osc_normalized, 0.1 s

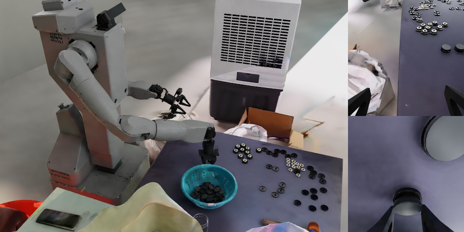R 676 -85 27, 8 -18 -98, 92 38 0, 31. L 442 248 142, 92 -1 -38, -2 -100 -2, 89. Camera 977 -1451 1307, -28 78 -56, 94 34 0

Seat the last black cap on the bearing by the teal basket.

[-0.001, 0.002, -0.002, -0.062, -0.027, -0.001, 0.42, 0.000, 0.000, 0.000, 0.000, 0.000, 0.000, -0.98]
